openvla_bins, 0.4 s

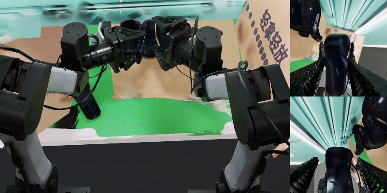R 31 -168 993, -68 -53 50, -2 69 72, 93. L -10 -140 967, 90 -30 30, 1 -69 -72, 56. Camera 931, 0 -51 -86

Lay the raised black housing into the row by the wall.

127 127 128 128 128 128 254 128 128 128 128 128 128 99
